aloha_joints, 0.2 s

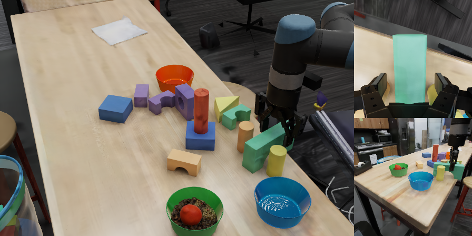R joints -204 -109 134 -116 -90 127, 347 -11 65, 1 0 -100, -48 88 -1, 64. Camera 740 744 729, -15 -79 -60, -98 19 0
[-3.569, -1.895, 2.339, -2.021, -1.572, 2.220, 0.75]

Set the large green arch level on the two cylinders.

[-3.567, -1.888, 2.338, -2.021, -1.574, 2.227, 0.28]
